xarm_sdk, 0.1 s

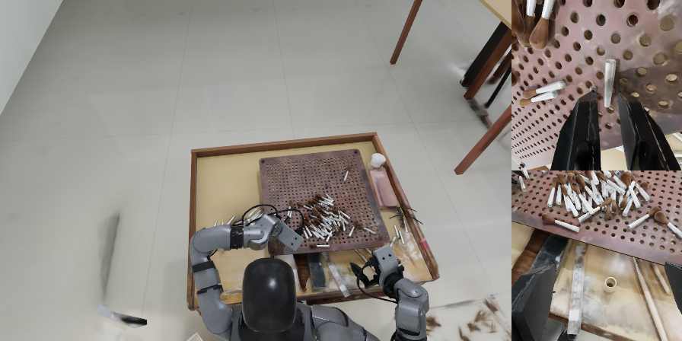R 169 -272 160, 73 33 -60, 41 -91 -1, 80. L 297 -42 79, 32 -28 -91, -70 58 -42, 15. Camera -111 25 1011, 57 2 -82, 1 -100 -2
right.set_servo_cartesian([168.9, -272.0, 159.9, -179.0, -53.3, 23.4])
right.set_gripper_position(850)
left.set_servo_cartesian([296.6, -41.7, 79.4, -155.2, -0.6, -130.1])
left.set_gripper_position(157)

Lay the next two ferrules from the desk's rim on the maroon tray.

right.set_servo_cartesian([168.9, -272.2, 160.0, -179.0, -53.3, 23.4])
left.set_servo_cartesian([300.2, -39.7, 86.1, -154.6, 0.1, -129.7])
left.set_gripper_position(167)
